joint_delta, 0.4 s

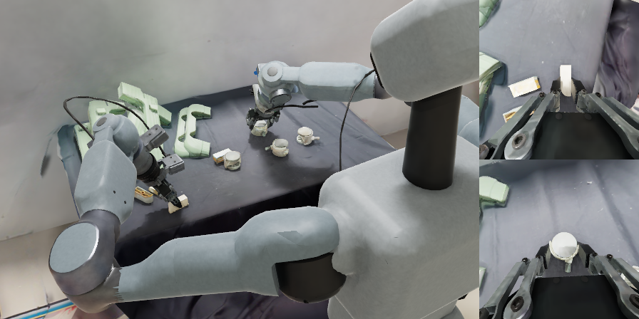R joints 21 67 -62 67 139 -21 67, 720 -134 19, 49 -14 -86, -28 -96 0, 50. L joints -4 -35 35 -82 -13 29 78, 528 222 15, 5 -43 -90, -99 -12 0, 18. Camera -367 515 900, 69 -37 -62, -47 -88 0

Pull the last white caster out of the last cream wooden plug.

R515491506522509495517531 L470507526498481501501522
